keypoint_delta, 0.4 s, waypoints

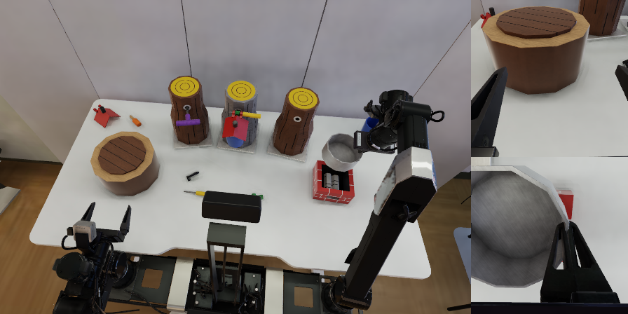R 395 694 489, -2 95 30, 99 6 -12, 3. L -323 742 314, 8 1 100, 100 -1 -8, 96. Camera 865, 2 83 55, 100 -3 0

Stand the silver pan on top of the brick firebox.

R493552467519506489510503489
